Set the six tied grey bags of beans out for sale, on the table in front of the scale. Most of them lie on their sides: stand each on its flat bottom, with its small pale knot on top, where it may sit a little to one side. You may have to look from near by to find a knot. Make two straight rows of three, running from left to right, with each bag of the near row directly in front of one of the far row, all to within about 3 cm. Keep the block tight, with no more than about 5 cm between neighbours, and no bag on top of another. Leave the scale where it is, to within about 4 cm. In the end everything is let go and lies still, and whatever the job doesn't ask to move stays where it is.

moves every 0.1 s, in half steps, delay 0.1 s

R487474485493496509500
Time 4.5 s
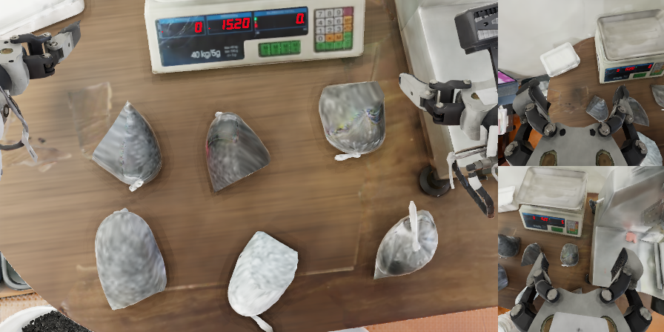C577 R559651316477558578596501528121e625654226 L436649328500558581600503498121e422660216

R475450471484490521500
R462414460479486530500e505464551
R455398451474484536500e516442560
R457398450473484528500
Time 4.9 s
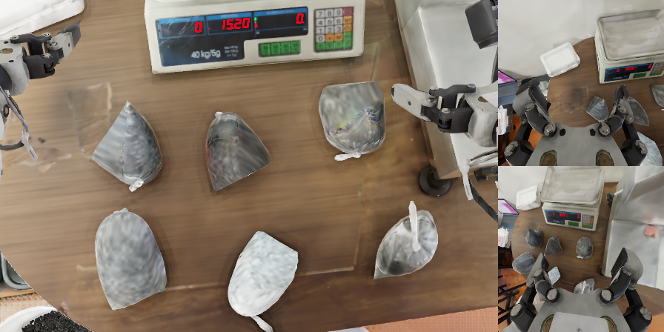C577 R551639307457565563590526535121e625648233 L436649328500558581600503498121e422660216

R453408449472484523500
R451436449471484509500
R451460451472484499500
R454488457477484488500
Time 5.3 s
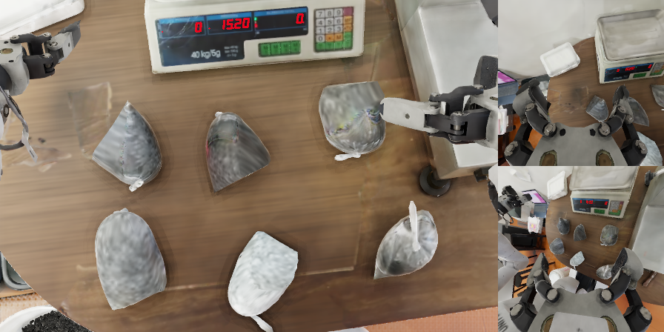C577 R541627296444570544583542537121e628634243 L436649328500558581600503498121e422660216

R457506464480486480500
R461524470480486474500
R462532474483486472500
R460550478483486466500
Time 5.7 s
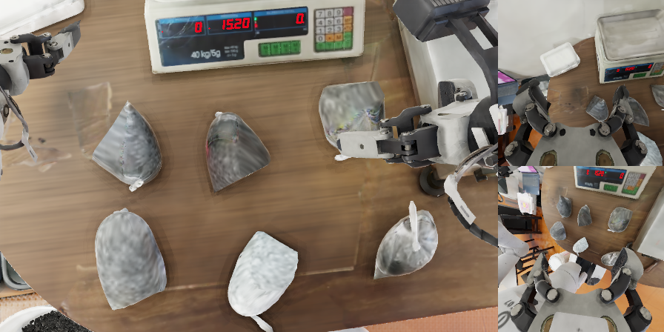C577 R533629289451583526584537540121e626617252 L436649328500558581600503498121e422660216

R456562478482484462500
R453582483480482458500
R451594489480482454500
R448610499480480456500
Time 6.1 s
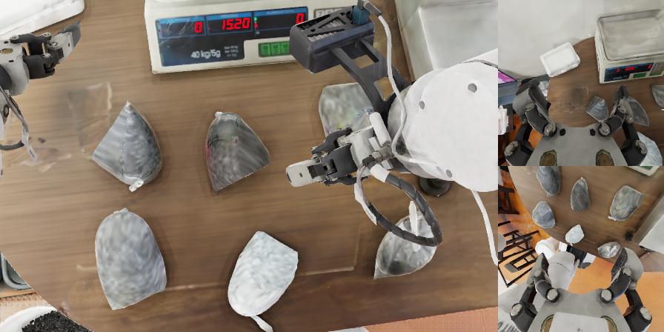C577 R522646284477597507587518547121e611603263 L436649328500558581600503498121e422660216

R449616507480480458500
R450620521477486468500
R449620531478488476500
R451614549477494494500e404544519
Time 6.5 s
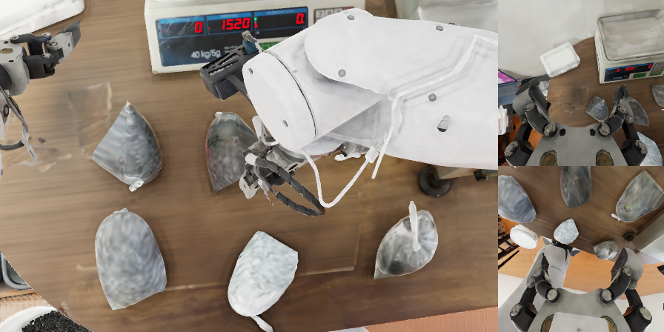C577 R513666287498600493583506555121e590600272 L436649328500558581600503498121e422660216

R450608559473498507500e415554510
R459594570476504518500
R462588565476508524500
R470572541482508520500
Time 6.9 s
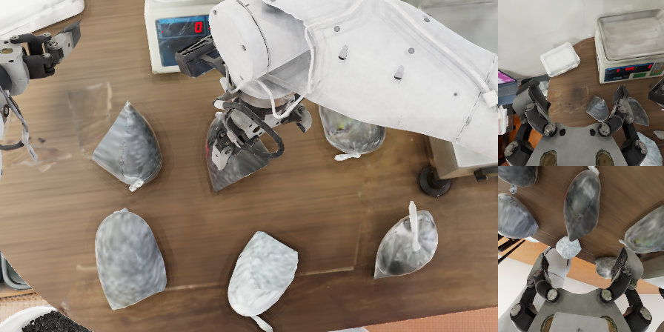C577 R503687301489596474580524555121e573612274 L436649328500558581600503498121e422660216

R478560520489506513500
R486532503495502508500e480510498
R494514499e492496499
R504502504
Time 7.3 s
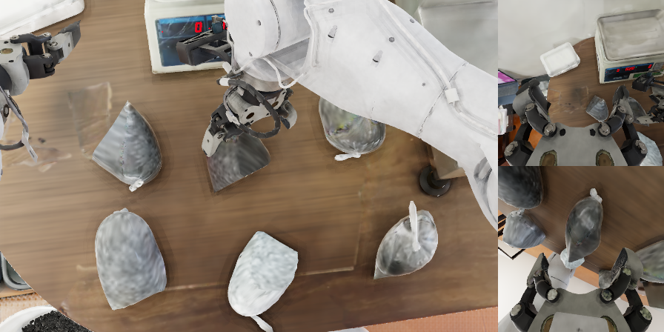C577 R500695303482594470580532550121e568618273 L436649328500558581600503498121e422660216

hold
hold
hold
R495528491
R490556483
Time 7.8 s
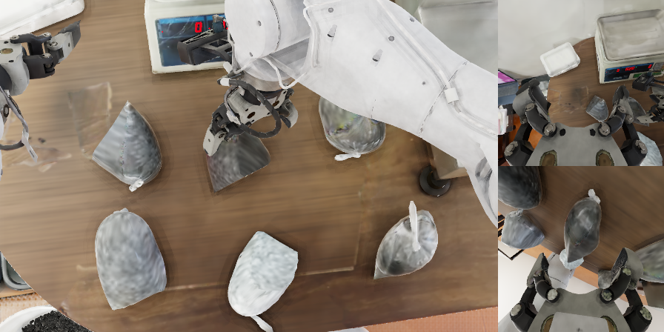C577 R499695304482594470580532551121e568618273 L436649328500558581600503498121e422660216

R492556479
R494550481
R493548485
R494546483
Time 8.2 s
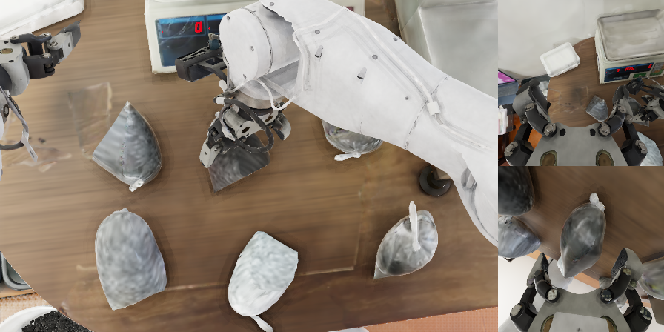C577 R497706301482594471580532551121e566623272 L436649328500558581600503498121e422660216

R495536485
R497520492498502500460e490500499
R500508496498502500460e494494501
R504502502500500498460
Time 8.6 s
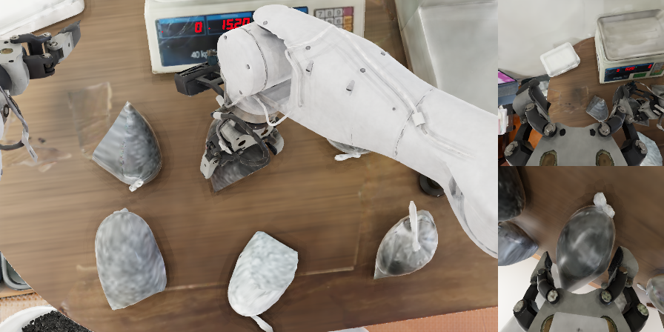C577 R497711298482593469580532550093e565625272 L436649328500558581600503498121e422660216

R500500502500500500460
R500500500500500500460
R500500500500500500460
R500500500500500500460
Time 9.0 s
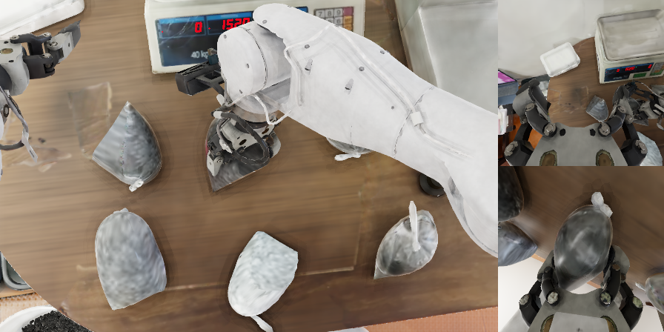C577 R497711299482594470580532550087e564624272 L436649328500558581600503498121e422660216

R500500500500500500460
R500490500
R500480500
R500456502
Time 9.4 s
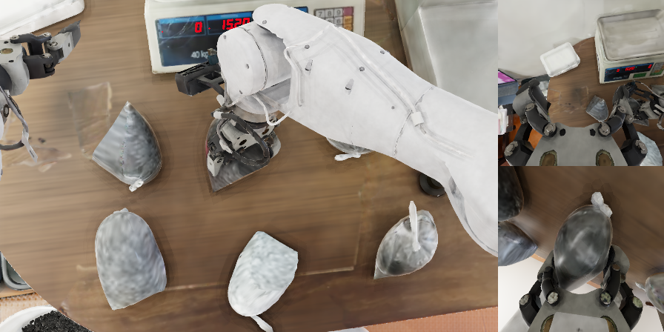C577 R497710298482594470580532550087e565624272 L436649328500558581600503498121e422660216

R498438502
R496454504
R496480504
R500494500
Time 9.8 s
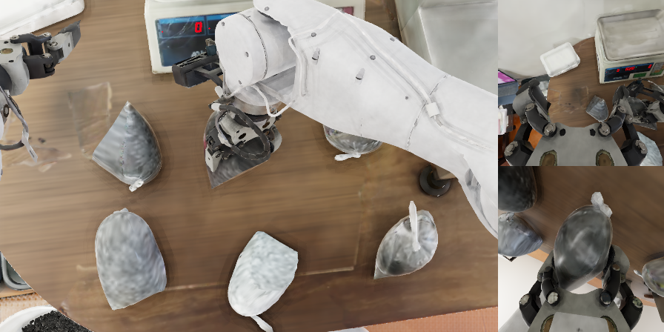C577 R497703299482594470580532550087e567620273 L436649328500558581600503498121e422660216

R500496500
R498496500
R498496502
R498496502
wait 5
R507466491501508488490
R512432479502518478490
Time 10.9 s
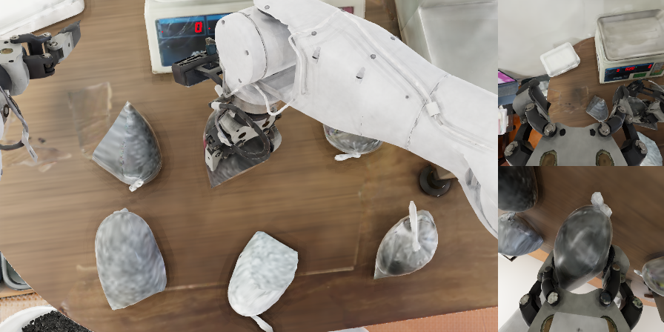C577 R497701298483594470582530549087e567618273 L436649328500558581600503498121e422660216

R515410469505524470490
R522410464504530464490
R522398460502532464490
R520388460501532468490e489394489
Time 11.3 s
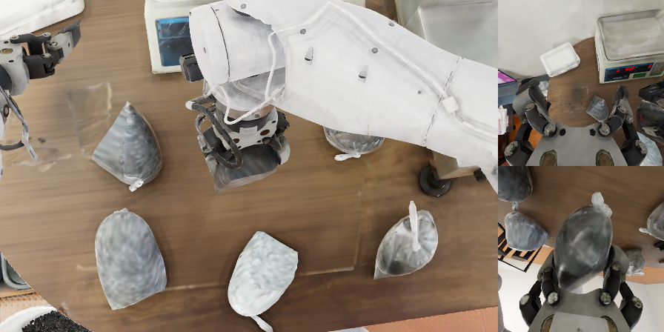C577 R500684292499596472595510530087e569606274 L436649328500558581600503498121e422660216

R515414485515522487490e515404487
R515446514530512501490
R517488528535504507490
R517512536539498508490
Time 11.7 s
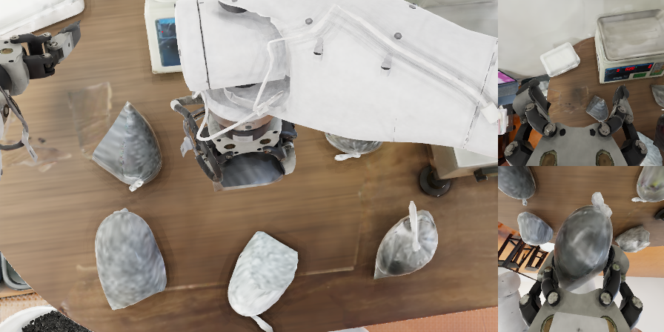C577 R501670290499599487598503517087e572588271 L436649328500558581600503498121e422660216

R515532536539498510490
R511536531539498510490e532492497
R511540531537496508490
R511542533537496508490
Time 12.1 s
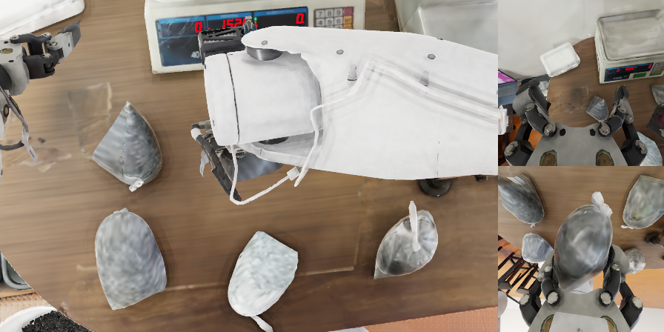C577 R503676298492598516598504520087e578585270 L436649328500558581600503498121e422660216

R509546531537498510490e522526506
R507550527537498508490e517532508
R509552529540498506490
R509554529539498508490
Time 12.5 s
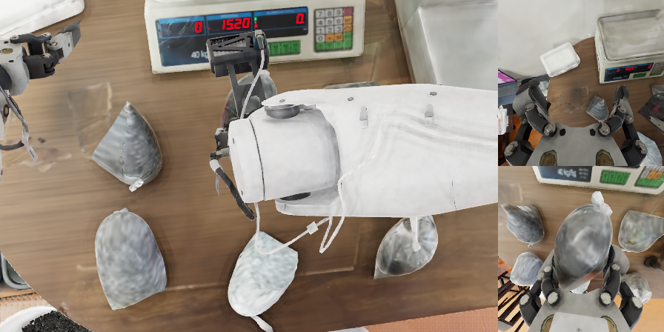C577 R503683305486590541597505522087e581590271 L436649328500558581600503498121e422660216

R509560529539498508490
R509564529542498506490e491562509
R507572531543498508490e477568508
R509574533548498507490
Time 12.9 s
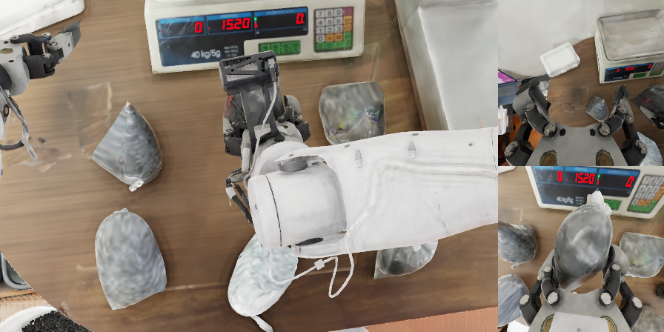C577 R504693313480572566597504525087e582604273 L436649328500558581600503498121e422660216

R511578531544500506490
R508582525538500506490
R505566515524500502490e461560492
R506550505512500499490e464530495
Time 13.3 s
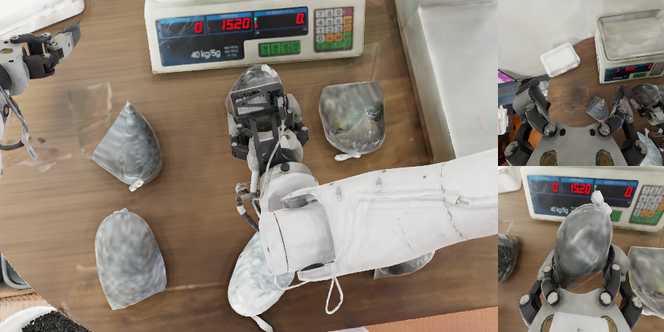C577 R506709319477549584597502525087e577621273 L436649328500558581600503498121e422660216

R500522500508498499490
R500512498
R499506494
R501506494e482490502
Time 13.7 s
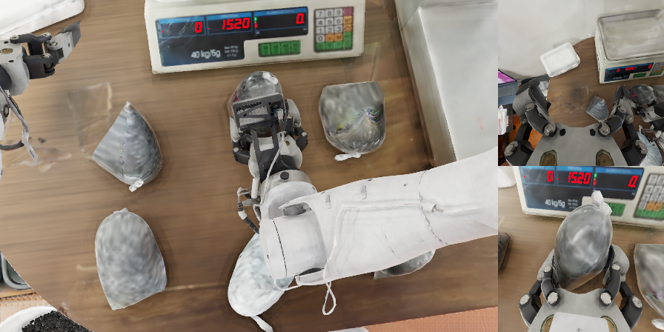C577 R505711320477546586597501525086e573624272 L436649328500558581600503498121e422660216

R501506494500498500534e484490502
R501506494500498498534
R502506496500498500529
R502506496500500500510
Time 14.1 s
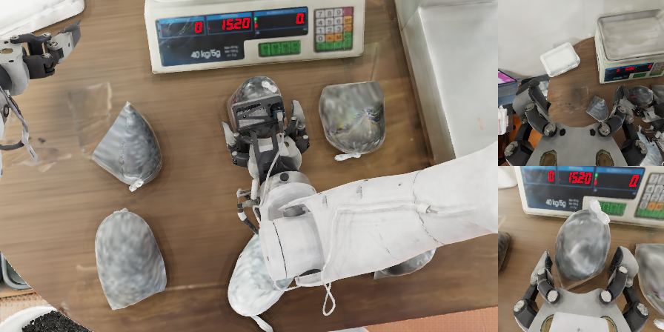C577 R505711320477545586597501526114e571623273 L436649328500558581600503498121e422660216

R503506494
R504506496
R502504496
hold
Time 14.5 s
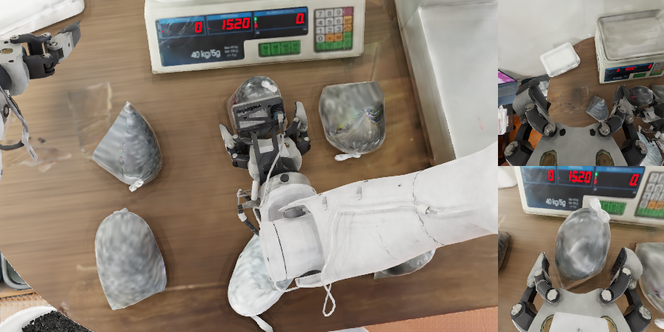C577 R505712319477545586597501526119e572622273 L436649328500558581600503498121e422660216

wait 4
R507470495498500496500
R513440491499500492500
R541418474498504484500
R571416451492508475500
R598442443489508487500e558422500
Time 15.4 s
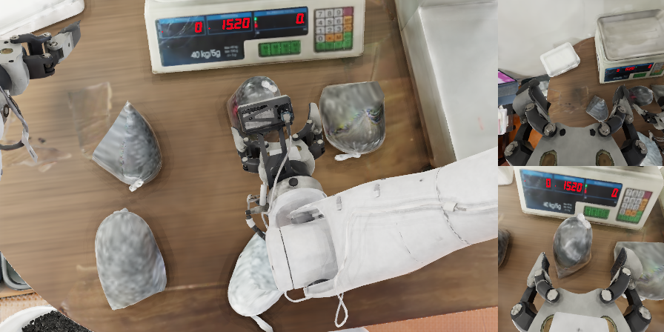C577 R513702314484550585597491523119e577615274 L436649328500558581600503498121e422660216

R609462452492508503500e569428493
R619494459490508497500
R612512461489508491500
R580522482491506491500
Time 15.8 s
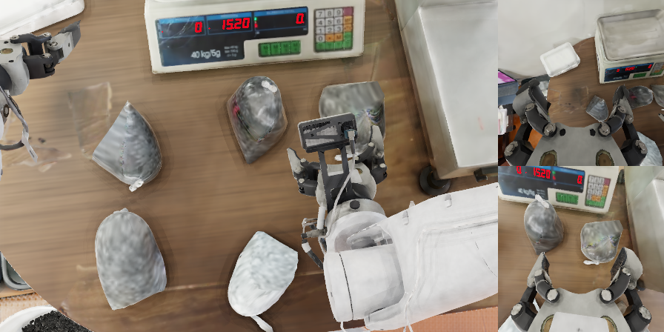C577 R534697304491557582598489519119e589604273 L436649328500558581600503498121e422660216

R554526501495504493500e490474499
R525514510e476476504
R509500509
R499496506
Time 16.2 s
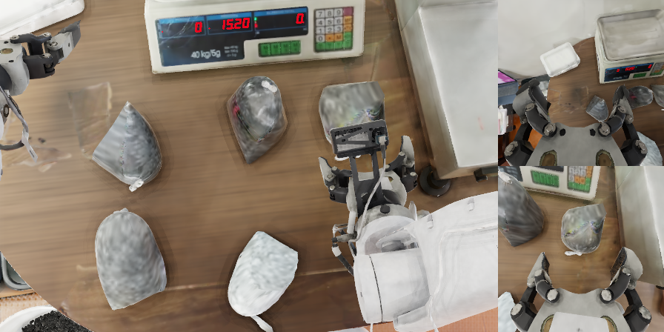C577 R544701303495560580598486517119e591600272 L436649328500558581600503498121e422660216

R498498504
hold
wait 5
R498516524
R495534548
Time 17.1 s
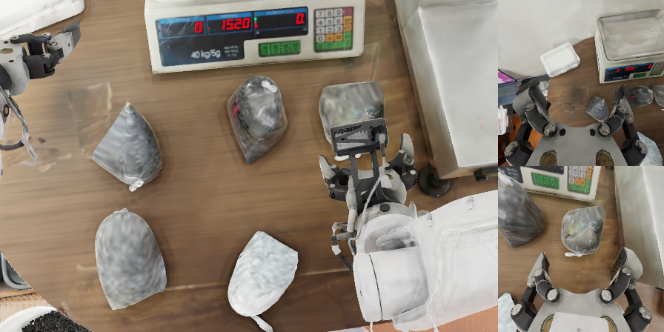C577 R543701304495560580598486517119e590600272 L436649328500558581600503498121e422660216

R499534548
R500534540e465506507
R500534542e463508506
R499522528
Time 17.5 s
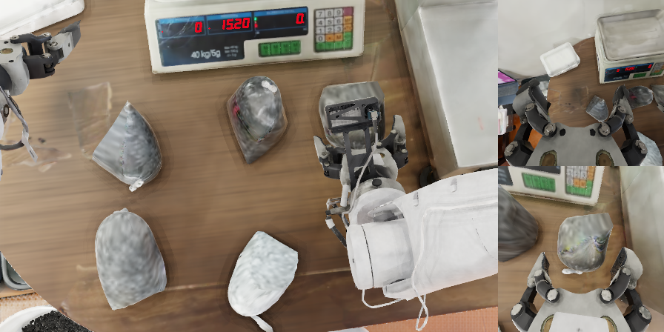C577 R542707313495560580598487517119e586602273 L436649328500558581600503498121e422660216

R502516518
R500518516
R501514512500500500460
R502506502500500500460
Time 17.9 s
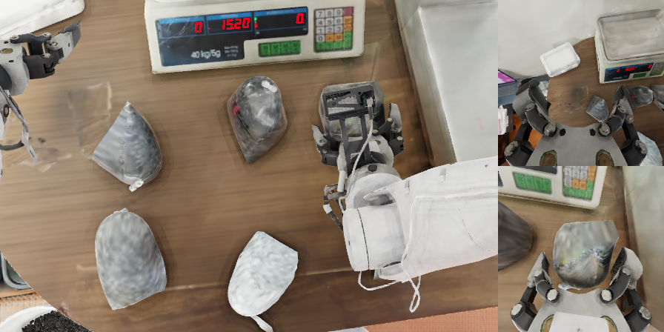C577 R542711318495560580598486516108e583603274 L436649328500558581600503498121e422660216

R500504496500500500460
R500504496500500500460
R500504496498500500460
R500504498498500500460
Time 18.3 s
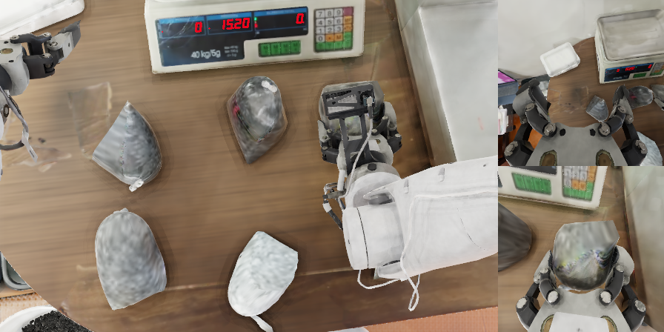C577 R542711318495559580598486516099e583603274 L436649328500558581600503498121e422660216

R502504498498500500460
R502492498
R500482496
R500460498
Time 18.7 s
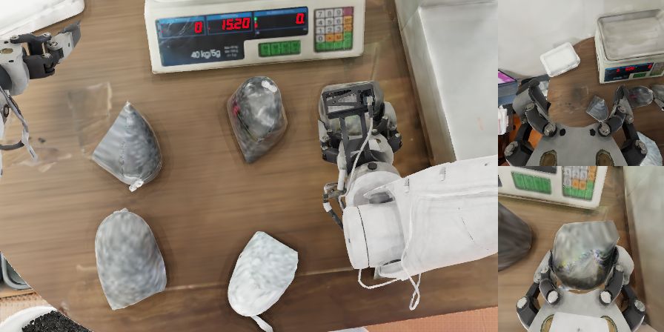C577 R542710317495561579598486517098e583601273 L436649328500558581600503498121e422660216

R500440504e505446492
R497452510e501460494
R495476508
R498494502
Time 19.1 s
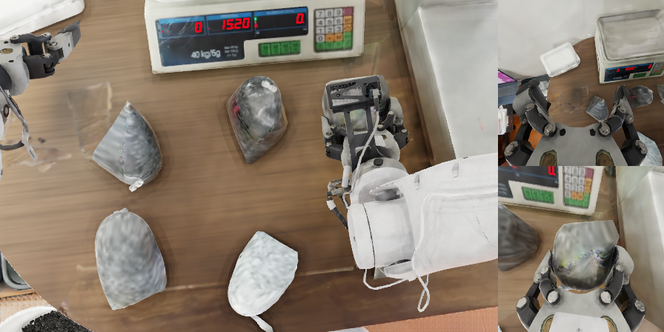C577 R543703318495561579598486516098e584596273 L436649328500558581600503498121e422660216

R498494504
R500494504
R500494504
R498494504
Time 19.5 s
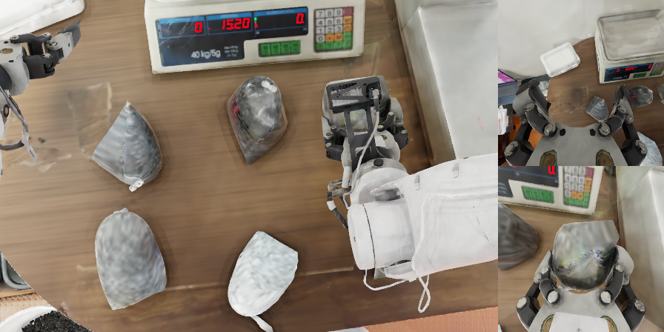C577 R543703317495561579598486516098e584595272 L436649328500558581600503498121e422660216

R498496504
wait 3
R500476500492490495490
R500454498485478492490
R502446500479470490490
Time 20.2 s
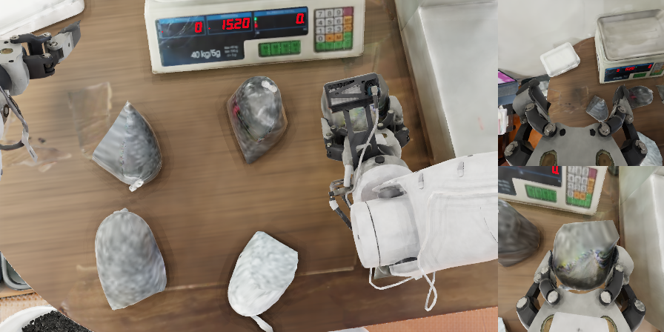C577 R542699317490566575596485525098e584588270 L436649328500558581600503498121e422660216

R508456501475466486490
R510466503473464483490
R512470505473462483490
R511472507476462482490e493448469
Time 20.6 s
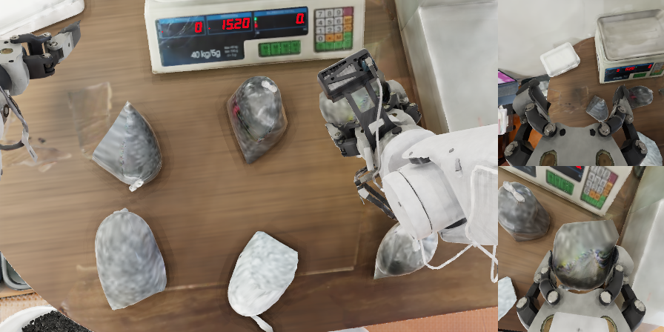C577 R542694315480579558585485550098e583572264 L436649328500558581600503498121e422660216

R513474507476464480490e494464475
R509480507474464479490
R509482507474464479490
R509484509476464478490
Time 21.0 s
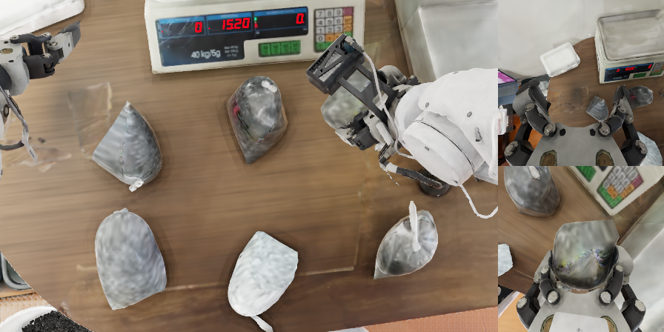C577 R543690314479593531563488577098e579565260 L436649328500558581600503498121e422660216

R509486509476464476490
R507490509478464474490
R507494507479464472490e470522515
R503498506483464468490e466526517
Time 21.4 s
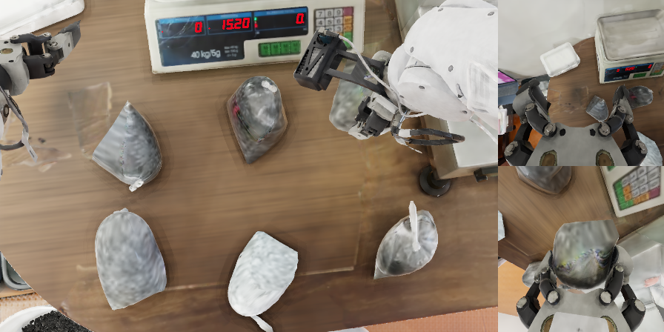C577 R545687315491599510537494592098e572566260 L436649328500558581600503498121e422660216

R501500508485464468490
R497504506489462467490
R501506508493462465490
R499510506497460466490
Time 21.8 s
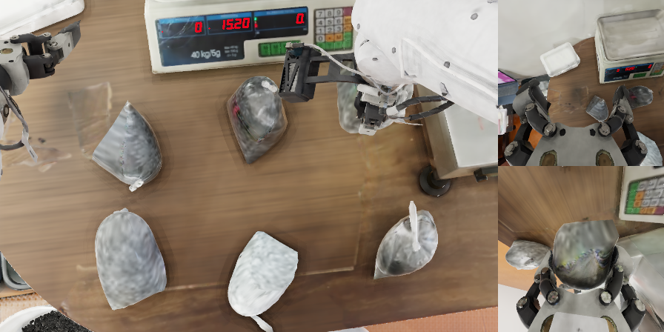C577 R545687316513599503510495599098e564571263 L436649328500558581600503498121e422660216

R499512508501460466490
R499514508507460467490e468520503
R497514508511460469490e480518504
R496516504512458475490
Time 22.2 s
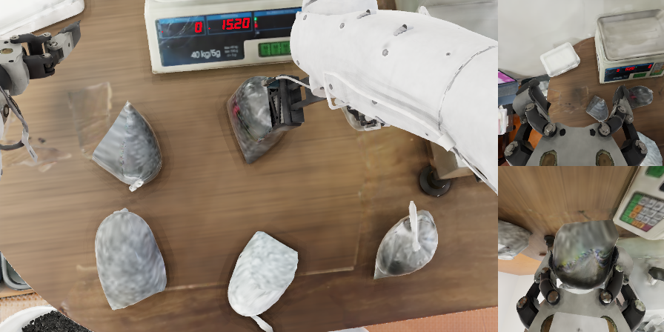C577 R544688320533593516479491597098e555574262 L436649328500558581600503498121e422660216

R496518502512456475490
R498516502514456477490
R498514504516456479490e505508507
R502512504516456481490e521510514
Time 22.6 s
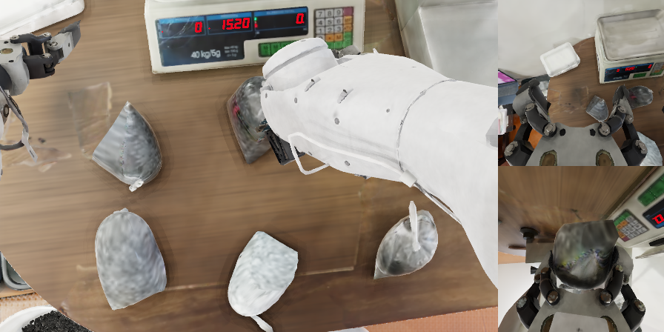C577 R543691321538584538447486583098e551575262 L436649328500558581600503498121e422660216

R496518502514456485490
R496518498514454485490
R500516500514452483490e511510509
R504514500512452483490e521514514
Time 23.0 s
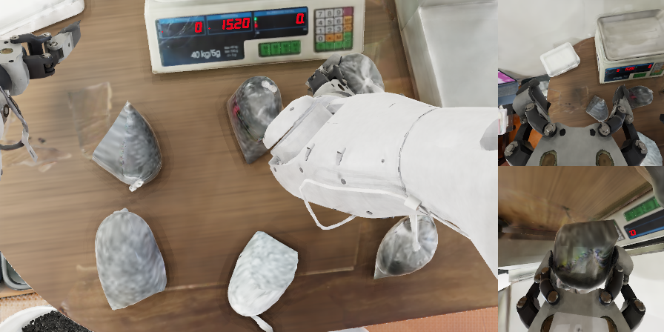C577 R540693323529576559420485558097e552577263 L436649328500558581600503498121e422660216

R500516500511456487490
R498520498510454485490
R502520502512454481490e507522513
R504528502510454481490e514532519
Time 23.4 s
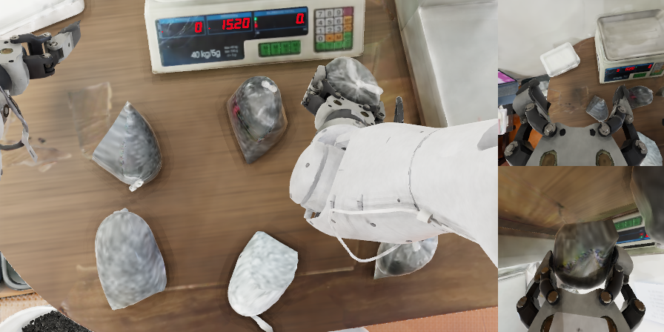C577 R537696324512568572404490526097e553580264 L436649328500558581600503498121e422660216

R504538500508456483490
R506540499505472488490
R508536501505486492490e510540517
R504524498504494496490e522532518
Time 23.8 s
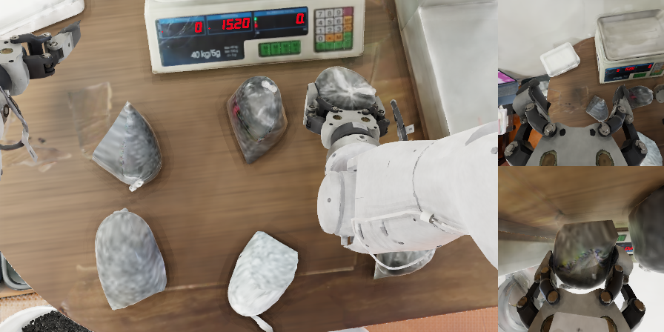C577 R537703324501565576400498503097e554585267 L436649328500558581600503498121e422660216

R505516492
R503514488
R503514488
R503512490498502500523
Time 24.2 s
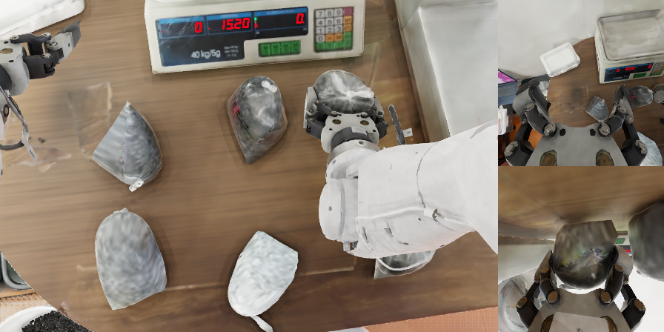C577 R537704324500563577400498502097e556588269 L436649328500558581600503498121e422660216

R503510490498502500523e512508505
R503508492498500500520e512508505
R504504496500500500505
R506506497
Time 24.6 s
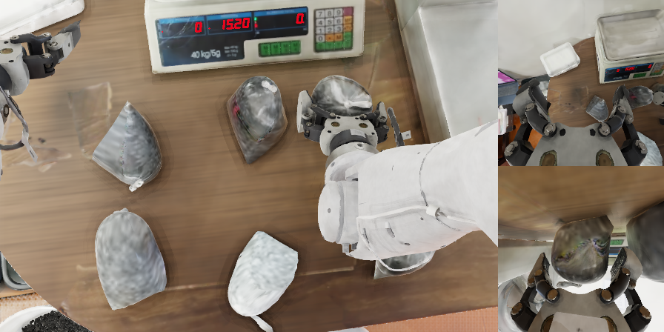C577 R537705323500564577400498502119e557589269 L436649328500558581600503498121e422660216

R506506497
R504504496
hold
hold
